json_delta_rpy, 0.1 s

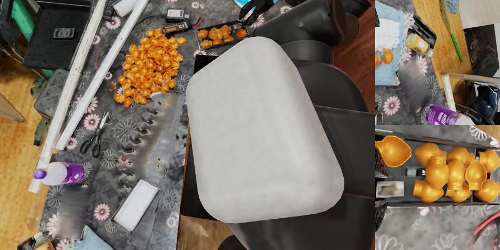R 4 -690 45, 39 8 -92, 39 -92 9, 30. L 377 441 252, 75 -33 -57, -39 -92 1, 92. Camera 161 42 900, 3 -23 -97, -99 -14 0

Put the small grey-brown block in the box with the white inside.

{"right": {"position": {"x": 0.4, "y": 0.2, "z": -1.9}}}
